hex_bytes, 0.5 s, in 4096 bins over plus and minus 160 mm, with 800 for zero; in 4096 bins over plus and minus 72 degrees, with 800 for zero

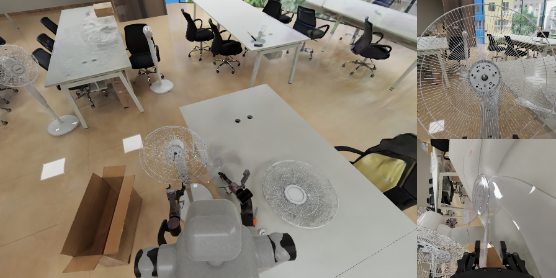R 49 1138 631, -49 41 77, 36 90 -25, 30. L -230 1033 506, -11 21 97, 99 0 11, 71. Camera 1189, -3 76 65, 100 3 0

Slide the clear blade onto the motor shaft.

7D280F8867F57E3844ABA800800800800800800000
